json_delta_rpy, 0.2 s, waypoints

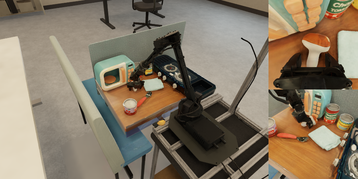R 354 65 18, 36 -11 -93, -27 -96 1, 51. Camera -306 438 664, 66 -37 -66, -49 -87 0

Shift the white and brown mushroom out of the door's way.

{"arm": {"position": {"x": 0.6, "y": 0.9, "z": 0.0}, "rotation": {"roll": 0.4, "pitch": -0.2, "yaw": 0.1}, "grip": 0.22}}
